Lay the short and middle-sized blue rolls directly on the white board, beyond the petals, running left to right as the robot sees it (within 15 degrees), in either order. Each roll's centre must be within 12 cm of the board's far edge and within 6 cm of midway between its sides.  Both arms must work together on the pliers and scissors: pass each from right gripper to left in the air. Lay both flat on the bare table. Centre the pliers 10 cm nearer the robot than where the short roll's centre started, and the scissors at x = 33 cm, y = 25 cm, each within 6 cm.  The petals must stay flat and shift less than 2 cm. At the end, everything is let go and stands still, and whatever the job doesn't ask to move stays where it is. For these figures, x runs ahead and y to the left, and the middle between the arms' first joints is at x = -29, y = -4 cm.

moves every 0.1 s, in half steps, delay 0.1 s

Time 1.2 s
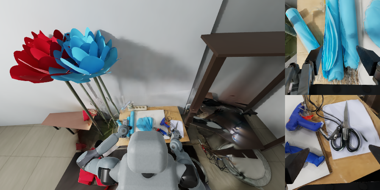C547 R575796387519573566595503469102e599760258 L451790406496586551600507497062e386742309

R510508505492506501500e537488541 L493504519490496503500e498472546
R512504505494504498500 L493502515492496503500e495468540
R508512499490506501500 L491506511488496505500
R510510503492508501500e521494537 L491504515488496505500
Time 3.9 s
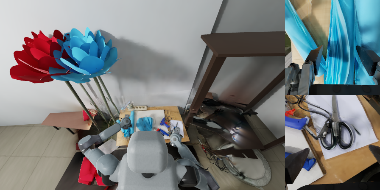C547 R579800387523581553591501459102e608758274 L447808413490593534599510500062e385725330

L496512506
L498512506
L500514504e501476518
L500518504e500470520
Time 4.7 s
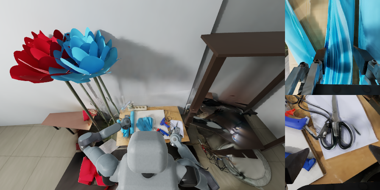C547 R579800387523581553591501459102e608758274 L446812415490593534599511500044e385719334

L502500500500500500460
L502500500500500500460
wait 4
L502452502
L502404502
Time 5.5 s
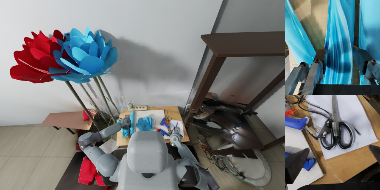C547 R579800387523581553591501459102e608758274 L446811414489594533599512501044e385719334

L522396528506516500490
L541422541506528504490e506450530
L552462544506534506490e519456541
L554484550506536506490
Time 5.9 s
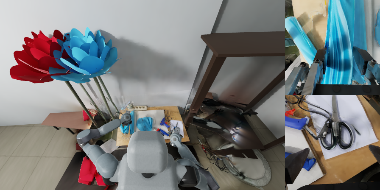C547 R579800387523581553591501459102e608758274 L454793421494592538598513484044e386711339

L526500528502520504490
L528500530502520504490
L541498541504532506490e528414550
L527494532504522506490
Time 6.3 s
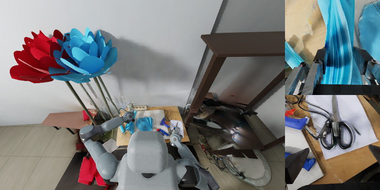C547 R579800387523581553591501459102e608758274 L464794427500592540592515464044e391703346

L519494535504520506490
L539500543504530506490e539440539
L529496532504522506490
L523494536506520506490
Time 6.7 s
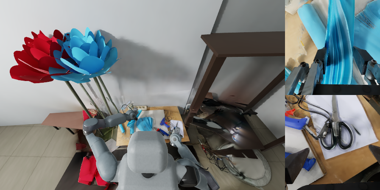C547 R579800387523581553591501459102e608758274 L470794432504591542585519451044e397693353

L539500543504530506490e540462529
L530498530502522504490e538456527
L523494536504520506490
L535498543506530506490
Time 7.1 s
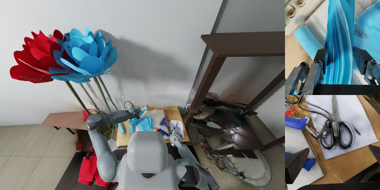C547 R579800387523581553591501459102e608758274 L477794438509590543575522437044e404686358

L532496530504520504490
L525496534504520504490e548458522
L541498543504532506490e566450527
L523492538504520506490
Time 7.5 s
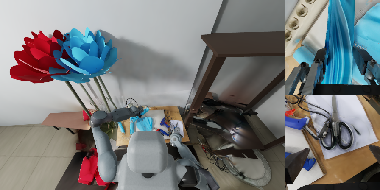C547 R579800387523581553591501459102e608758274 L486794444516589543560525424044e412682362

L519496539504518506490
L537500543504530506490e562478519
L533496534504520504490e555474516
L521492542506520506490
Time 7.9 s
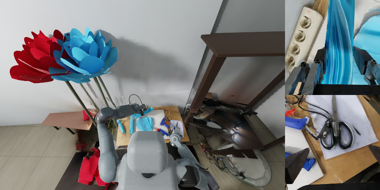C547 R579800387523581553591501459102e608758274 L494794451522588541545529415043e424677366

L536498545506530506490
L529498534504520504490
L525502534502520504490
L539502543504530506490
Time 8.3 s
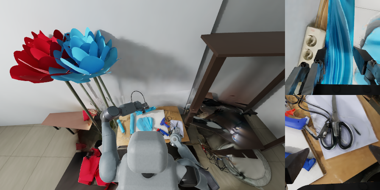C547 R579800387523581553591501459102e608758274 L501793458526588540528532410043e433677369

L529500534504520504490
L521516533504516504490e525544508
L525534536504522504490e533566508
L532528524502516500490
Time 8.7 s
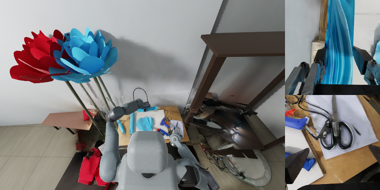C547 R579800387523581553591501459102e608758274 L508795464530588537510536407043e441682370

L507528515
L495534510
L496542500
L500534500e496542498
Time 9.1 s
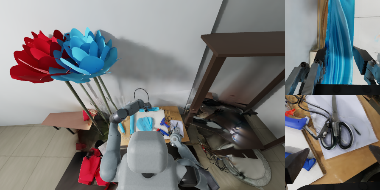C547 R579800387523581553591501459102e608758274 L511802466532587536506536407043e445690371

L498524502e492538497
L500520500
L496518500
L498516502
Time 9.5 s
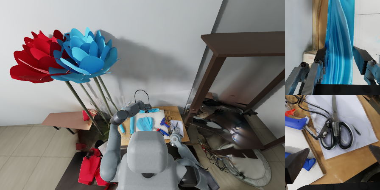C547 R579800387523581553591501459102e608758274 L511807467532588536506537407043e445696371

L500516500
L498518500
L496514500e494524496
L498508500e492520497
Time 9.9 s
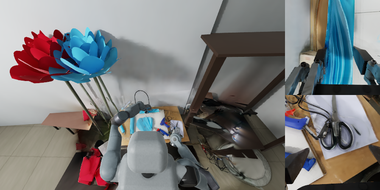C547 R579800387523581553591501459102e608758274 L511810467531588537505537407043e446699371

hold
hold
L494502500
L494502498
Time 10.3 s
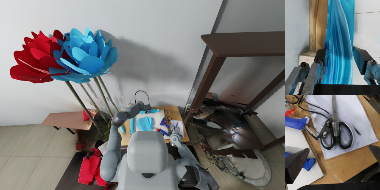C547 R579800387523581553591501459102e608758274 L511810467532587537506537407043e445700370

L496502498
hold
hold
hold
R502500500500496500500 L502500500500502500516
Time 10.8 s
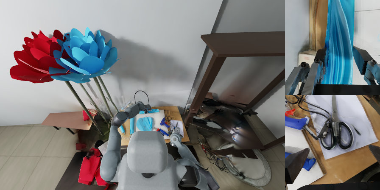C547 R579800387523581553591501459102e608757274 L511810467532588536506537407043e445700370

R502500500500494500500 L500500500500500500516
R504500498500492500500e551458508 L496490498500500500514
R500500500500490500500e563444513 L494478494500500500505
R504498502502490498500 L488464495
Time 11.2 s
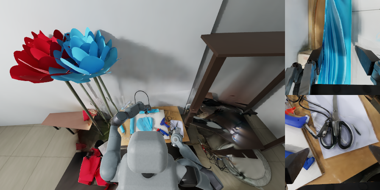C547 R580800387521582554593500463102e613753274 L510809466532588536505536407058e443699370

R496500500500490500500 L487456493e458480497
R500500498500492500500e541456513 L483446483500498498500e441474494
R498500500500494500500e548446518 L482438473498496496500
R500498500500494500500 L480434471500496498500
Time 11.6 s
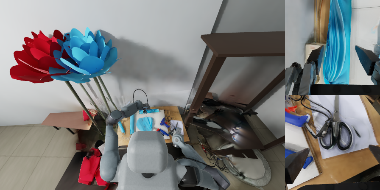C547 R581800387519581555595500468102e621745276 L505800464531588537507536407058e434694370

R494500500 L490458481
R498500500500494500500e527464510 L482484473500486496500
R500500500500492500500e533452514 L467496464498470496500
R504498500500490500500 L461498457496466494500
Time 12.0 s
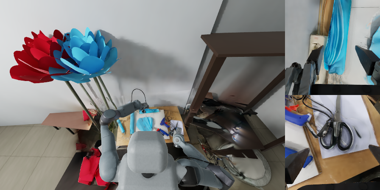C547 R581800387516581556596500472102e627738278 L498793459527587541521536409058e423690367

R500502498500490500500 L471496456497466492500
R502502498500492500500 L466502454498466494500
R502500498500492500500e523460508 L468504452498466494500e461502483
R504500500500490500500e525454510 L470502454497466492500e475476488
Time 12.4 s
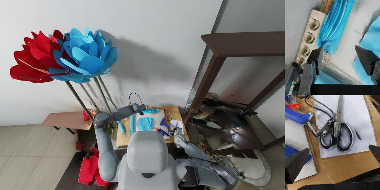C547 R581801387513581557597500477102e631732278 L491793451519587546547533418058e412691363

R502500500500490500500 L461500459498468496500
R502502500500492500500 L455498463498466496500
R504504498498492500500 L461500461498464494500e475492486
R504504498498490498500e517462507 L463502459498466494500e479492488
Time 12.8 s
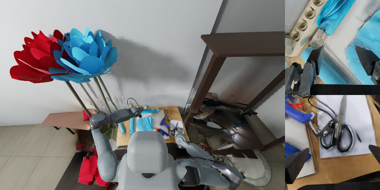C547 R581800388510581558598501483102e634726279 L482793445510587549566531432058e407689360

R506502498500490498500e519458509 L461500461500466496500
R504502498500492500500 L457498463500466496500
R504502500500492500500 L465500461498466494500
R504502498498492500500 L463502461498464494500e492480495
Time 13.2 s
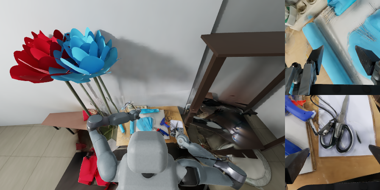C547 R582800388506581559599500489102e636720280 L473793438500587549583528452058e403689357

R506504496498492500500 L463502461498464494500e494474494
R506502498500492500500 L457498465500466496500
R508502499500492500500e512464505 L457498465500464494500
R506500500500492500500e511464507 L459500463498464494500
